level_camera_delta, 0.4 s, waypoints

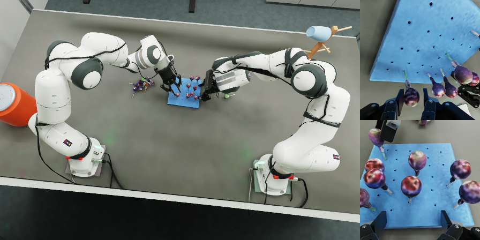R 136 1185 619, -66 74 11, 16 -1 99, 84. L -1 1127 587, 46 73 -50, 87 -28 40, 34. Camera 1206, 2 94 34, 100 -2 0

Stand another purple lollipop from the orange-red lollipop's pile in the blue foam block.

R499519500499499500501 L437465532523474549501
